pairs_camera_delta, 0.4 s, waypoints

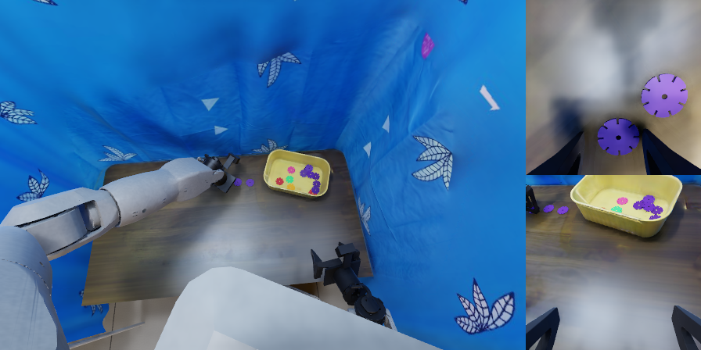R 193 225 781, -26 -49 83, 96 -18 20, 88. L -150 33 1023, 8 25 96, 84 51 -20, 46. Base. Head 20 66. Camera 968, 0 -39 -92

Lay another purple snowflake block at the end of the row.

R: position x=+0 y=+0 z=+0 rotation rx=-0.5 ry=+0.0 rz=-0.1 grip=+2 | L: position x=-2 y=-4 z=-4 rotation rx=+0.0 ry=+0.0 rz=-0.1 grip=+13 | base forward=+0 left=+0 turn_left=+0.0
